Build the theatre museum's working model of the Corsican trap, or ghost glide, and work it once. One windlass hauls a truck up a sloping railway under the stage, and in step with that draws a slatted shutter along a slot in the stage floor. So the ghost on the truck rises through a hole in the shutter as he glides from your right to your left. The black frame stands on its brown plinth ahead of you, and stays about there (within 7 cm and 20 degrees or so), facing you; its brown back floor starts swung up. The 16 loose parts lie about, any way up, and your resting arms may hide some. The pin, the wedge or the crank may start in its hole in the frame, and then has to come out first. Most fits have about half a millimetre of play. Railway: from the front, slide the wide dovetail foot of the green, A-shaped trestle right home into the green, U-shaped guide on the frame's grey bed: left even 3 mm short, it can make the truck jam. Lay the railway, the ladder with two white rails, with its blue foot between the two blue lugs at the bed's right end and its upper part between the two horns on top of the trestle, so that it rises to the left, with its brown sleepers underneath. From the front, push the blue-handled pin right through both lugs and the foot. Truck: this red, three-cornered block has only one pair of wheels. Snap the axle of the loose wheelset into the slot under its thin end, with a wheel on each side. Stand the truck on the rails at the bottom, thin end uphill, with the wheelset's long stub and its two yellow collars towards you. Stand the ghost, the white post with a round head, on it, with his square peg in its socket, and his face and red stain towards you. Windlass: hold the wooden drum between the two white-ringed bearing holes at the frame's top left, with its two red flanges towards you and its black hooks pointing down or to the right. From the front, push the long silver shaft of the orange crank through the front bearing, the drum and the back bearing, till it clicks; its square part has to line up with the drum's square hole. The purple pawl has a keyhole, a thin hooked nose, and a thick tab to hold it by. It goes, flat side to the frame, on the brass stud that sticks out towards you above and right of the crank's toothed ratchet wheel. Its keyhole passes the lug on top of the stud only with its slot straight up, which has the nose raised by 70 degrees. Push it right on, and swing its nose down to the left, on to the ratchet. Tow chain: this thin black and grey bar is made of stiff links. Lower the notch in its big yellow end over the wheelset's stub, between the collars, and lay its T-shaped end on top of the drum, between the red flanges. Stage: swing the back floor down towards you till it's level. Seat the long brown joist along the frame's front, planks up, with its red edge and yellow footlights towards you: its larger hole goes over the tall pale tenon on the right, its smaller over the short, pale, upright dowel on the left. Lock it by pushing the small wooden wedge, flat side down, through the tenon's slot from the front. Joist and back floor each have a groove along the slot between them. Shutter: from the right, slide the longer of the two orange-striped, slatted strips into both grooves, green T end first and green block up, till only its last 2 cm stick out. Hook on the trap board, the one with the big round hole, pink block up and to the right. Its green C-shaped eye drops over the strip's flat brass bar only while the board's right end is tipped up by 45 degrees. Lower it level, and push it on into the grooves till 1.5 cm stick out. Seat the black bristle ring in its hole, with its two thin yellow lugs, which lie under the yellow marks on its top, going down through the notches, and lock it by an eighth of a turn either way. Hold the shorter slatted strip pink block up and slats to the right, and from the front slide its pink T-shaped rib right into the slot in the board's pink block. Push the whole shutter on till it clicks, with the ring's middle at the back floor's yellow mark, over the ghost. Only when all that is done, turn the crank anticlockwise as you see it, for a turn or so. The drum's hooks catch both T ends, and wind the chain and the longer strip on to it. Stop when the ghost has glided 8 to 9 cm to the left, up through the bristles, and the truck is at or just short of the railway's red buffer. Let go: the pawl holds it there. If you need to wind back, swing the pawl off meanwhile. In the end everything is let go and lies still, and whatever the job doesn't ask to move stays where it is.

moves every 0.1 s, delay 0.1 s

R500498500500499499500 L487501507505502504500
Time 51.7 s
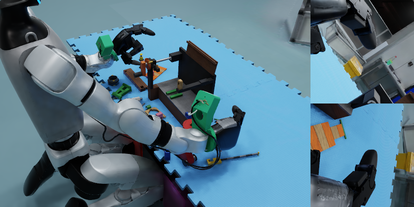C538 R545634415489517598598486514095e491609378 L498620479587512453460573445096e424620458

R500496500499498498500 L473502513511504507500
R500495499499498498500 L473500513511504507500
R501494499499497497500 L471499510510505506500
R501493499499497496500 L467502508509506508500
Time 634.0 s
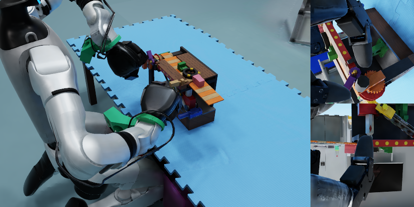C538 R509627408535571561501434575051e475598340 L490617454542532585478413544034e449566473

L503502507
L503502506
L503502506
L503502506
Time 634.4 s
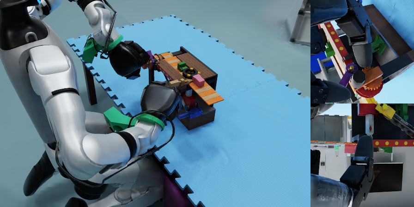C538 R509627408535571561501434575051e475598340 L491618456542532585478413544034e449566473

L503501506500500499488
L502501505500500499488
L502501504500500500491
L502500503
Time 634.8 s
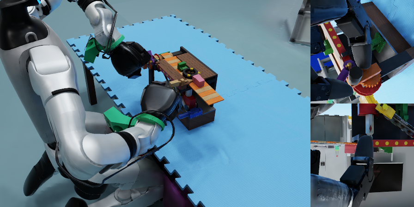C538 R509627408535571561501434575051e475598340 L492618458542532585477413544024e448566474

L501500502500500500478
L501499501500500500478
L501499500500500499486
L500499500500500500489
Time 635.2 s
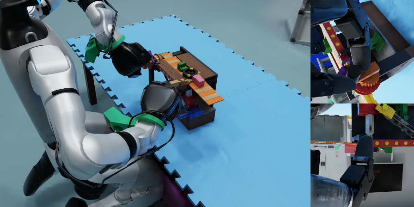C538 R509627408535571561501434575051e475598340 L492618458542532585478413544014e448566474

L500499500500500500490
L500499500499500500490
hold
hold
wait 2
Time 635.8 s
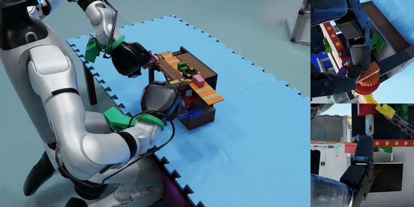C538 R509627408535571561501434575051e475598340 L492618458542533585478413544014e448566474

L498500503
L496501506500501499490
L495503509
L495505510
L495507509
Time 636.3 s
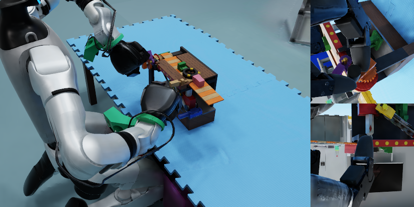C538 R509627408535571561501434575051e475598340 L491619461543533584478414545014e446567475

L495508509
L496510508
L496512507
L497513505
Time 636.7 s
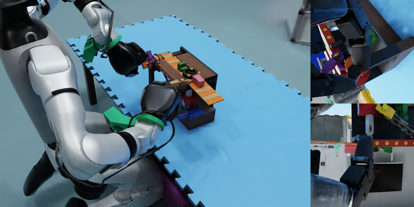C538 R509627408535571561501434575051e475598340 L489622464543532585477413545014e444568477

L498513503
L499514501
L500514500
L501514497
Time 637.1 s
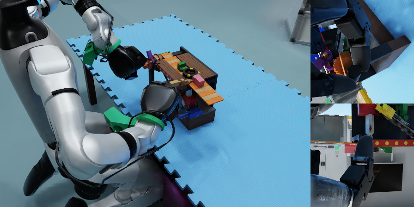C538 R509627408535571561501434575051e475598340 L489626465542532585477413544014e444571477

L502514496
L503513494
L504511493
L505509491
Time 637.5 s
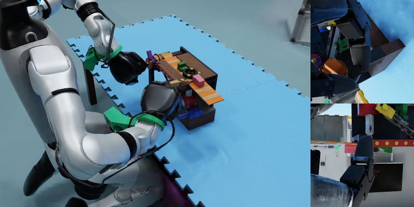C538 R509627408535571561501434575051e475598340 L489630464542532585478413544014e446574477

L505508490
L506506488
L507505487
L507503487
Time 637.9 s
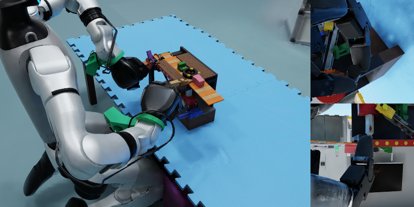C538 R509627408535571561501434575051e475598340 L491632461542532585478413544014e448576475

L507501487
L506498488
L507496487
L506495489
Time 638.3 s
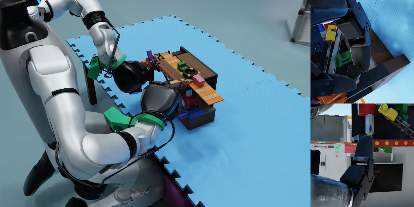C538 R509627408535571561501434575051e475598340 L493633456543532584478413544014e452578472

L506493489
L506490489
L506488489
L505487491
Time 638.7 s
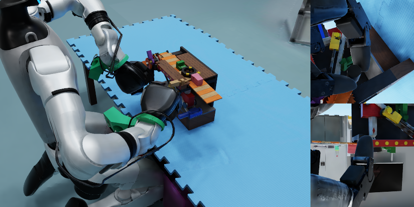C538 R509627408535571561501434575051e475598340 L495631453543533584478413545014e454577470

L504487493
L502491496
L501495498
L500498499
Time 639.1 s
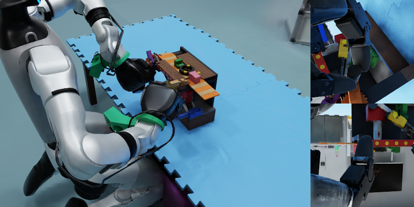C538 R509627408535571561501434575051e475598340 L495628452543533584478413545014e454575469

hold
hold
hold
hold
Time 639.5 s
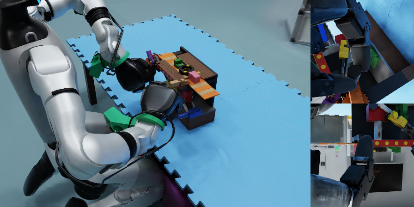C538 R509627408535571561501434575051e475598340 L495628452543532584477413545014e454575469

hold
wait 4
L500496500
L500492499
L500489500
